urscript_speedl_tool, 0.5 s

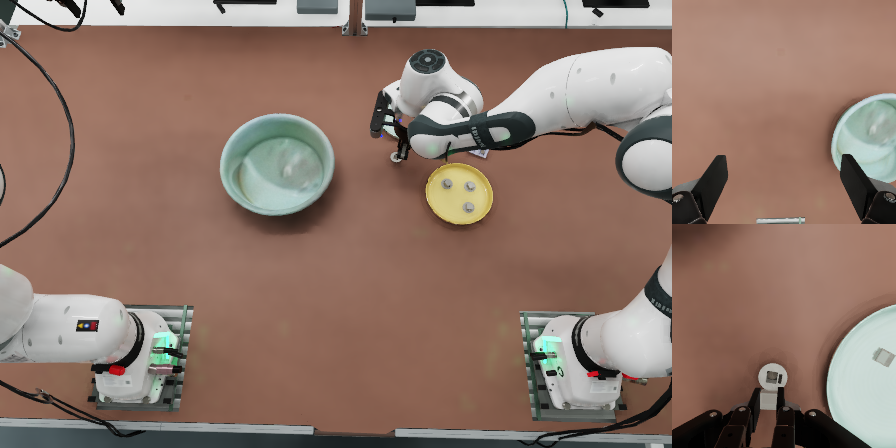R 176 991 561, 0 100 -1, 24 1 97, 20. L -480 621 671, 5 100 3, 100 -5 0, 89. Camera 1038, -1 94 33, 100 1 0

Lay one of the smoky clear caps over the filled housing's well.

speedl(in_tool([0.023, 0.001, 0.026, 0.00, 0.00, 0.00]), a=5) # right
rq_move(245) # right
speedl(in_tool([0.000, 0.000, 0.000, 0.00, 0.00, 0.00]), a=5) # left
rq_move(0) # left
